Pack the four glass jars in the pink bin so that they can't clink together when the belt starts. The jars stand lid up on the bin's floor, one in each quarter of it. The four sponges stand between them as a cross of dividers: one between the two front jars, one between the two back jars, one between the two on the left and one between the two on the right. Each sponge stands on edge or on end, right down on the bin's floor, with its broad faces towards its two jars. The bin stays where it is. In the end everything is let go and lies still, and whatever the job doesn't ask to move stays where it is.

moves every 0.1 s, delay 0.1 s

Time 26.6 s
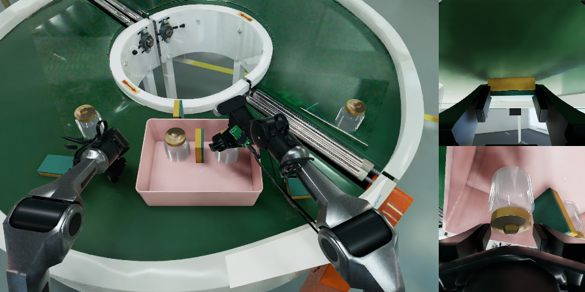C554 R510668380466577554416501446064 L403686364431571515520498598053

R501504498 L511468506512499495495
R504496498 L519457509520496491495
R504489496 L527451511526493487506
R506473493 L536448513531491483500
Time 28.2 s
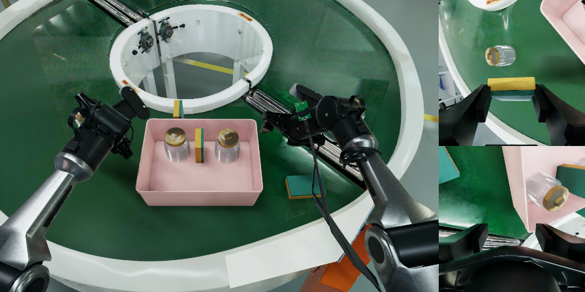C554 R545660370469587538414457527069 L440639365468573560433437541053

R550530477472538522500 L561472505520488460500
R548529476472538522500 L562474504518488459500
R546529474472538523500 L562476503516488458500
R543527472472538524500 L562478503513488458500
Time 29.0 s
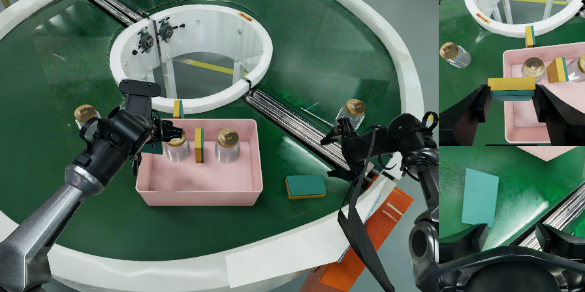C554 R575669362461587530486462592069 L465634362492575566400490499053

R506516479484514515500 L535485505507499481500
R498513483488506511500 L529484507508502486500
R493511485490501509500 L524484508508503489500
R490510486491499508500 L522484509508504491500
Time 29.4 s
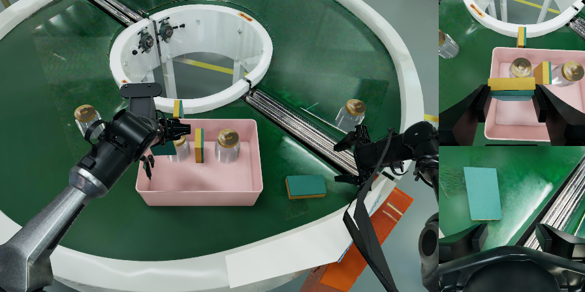C554 R580670360459586530506470595069 L469635361496575566400503492053

R489510486491498507500 L521485509508505492500
R489510486492498507500 L521485509508505493500
R490510486492498507500 L521485509508505493500
R491510488493498506500 L518486508507504494500
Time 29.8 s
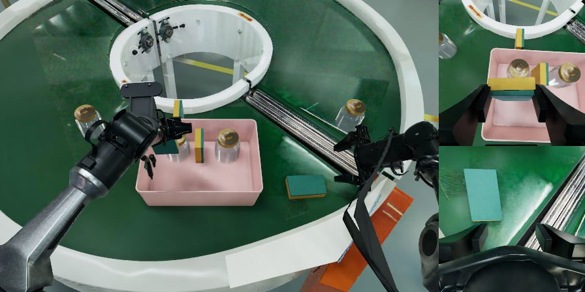C554 R579670359457585529507472596069 L471634361499574567400505493053

R494508491494498504500 L513488507506503495500
R496507494496498502500 L508491505504502497500
R498505497 L504495503502501498500
R499502499 L502497501
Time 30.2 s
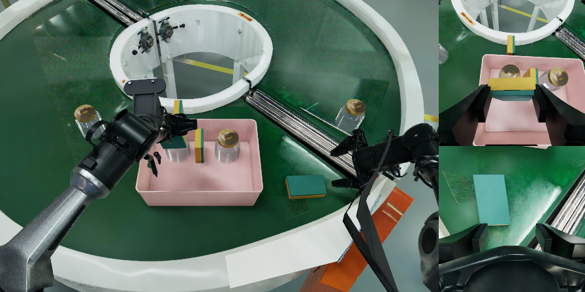C554 R577672356454585524507476597069 L474631363503571570401509495053

hold
hold
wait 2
R495507491497498501500 L500514502
R490514483494497502500 L500528503
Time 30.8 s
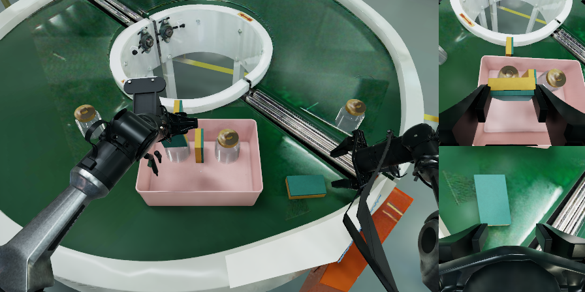C554 R577672356453585523507477597069 L474631363504570571401510495053

R487524482492495503500 L500553502
R485529486491494503500 L497571500
R486526493493494503500 L496572499499499502500
R488523496494495502500 L496565499
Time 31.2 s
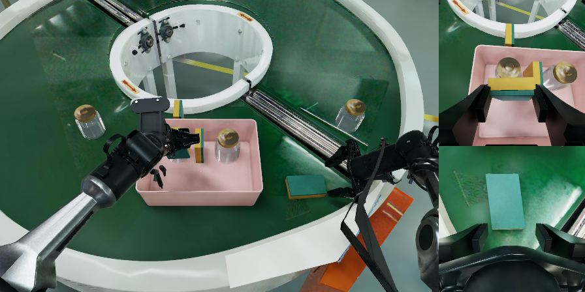C554 R574680351450585514503485599069 L474650363504571571401511495053

R491516498496497502500 L497550500
R493511500497498501500 L497540499
R495505500 L497530499
R496501501 L497523498
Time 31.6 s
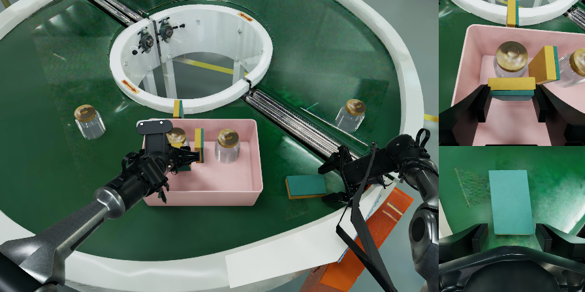C554 R573685351448585509501490599069 L474662363505570572401512496053

R497499501500498500495 L496517498498500503500
R497499501500498500495 L495513497497500503500
R497499500500499500492 L494511496497499503500
R497499500500499500492 L493511496497499503500
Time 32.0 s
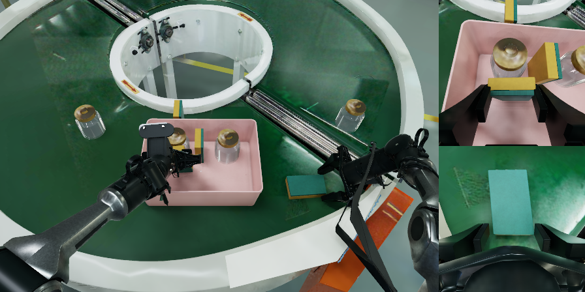C554 R573685351448585509501490599064 L475664364506569572401512497053

R497499500500499500492 L493511496497499503500
R498499500500499500492 L493511496497499503500
R500491502502501499492 L494510497497499503519
R501483503504502499492 L494507498498499502519
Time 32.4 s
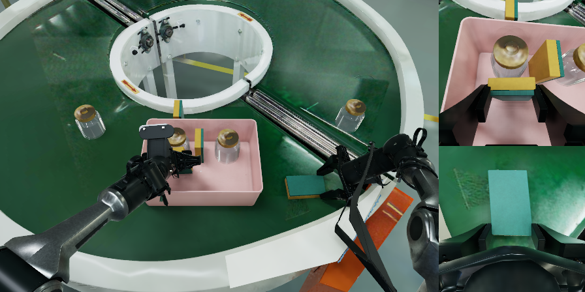C554 R572685351448585509500490599054 L475665363506570571401512497056

R502466505508504498492 L495504498498499502511
R502451506511506497492 L496503499
R501439506514507494495 L498493499500499500500
R501435505516507492495 L500482499502500499500
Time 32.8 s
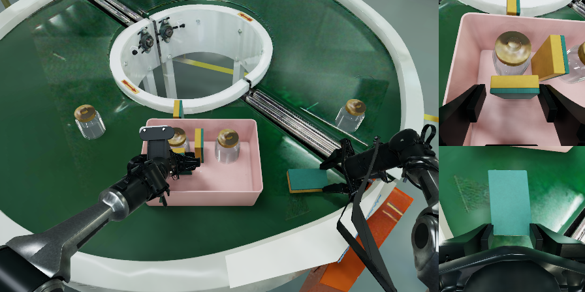C554 R572673353451585519503480598050 L474666363504571570401510496070

R496447504516499483506 L501467503503500499500
R492460505517491474500 L501453507504499500500
R489468508519484465500 L502450521505498501500
R487469513521479460500 L502455532505498502500
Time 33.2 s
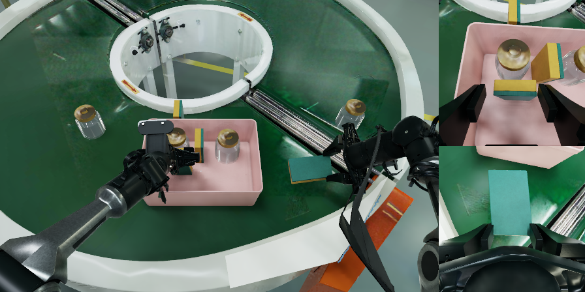C554 R568661351464590526492469595050 L474659364503571571400508495070

R485463519525477459500 L503465545504499503495
R483457524527476460500 L503476553503499503495
R478451528530476462500 L500483557503500503492
R472446531532475463500 L500484557504500502492
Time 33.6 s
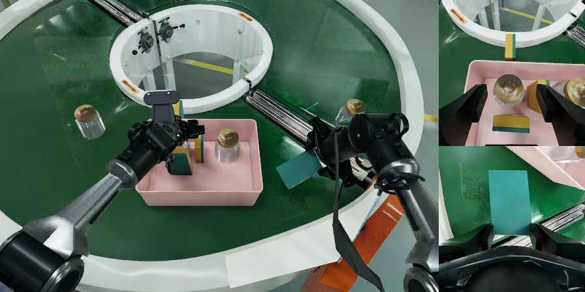C554 R559653353494592538445465576050 L476651381499569572400504494064

R465442531533474465500 L499483553505501501492
R458439531534473467500 L499482550507502501492
R449439528534473470500 L498481540507503500492
R442439526534472472500 L497480532508503499494
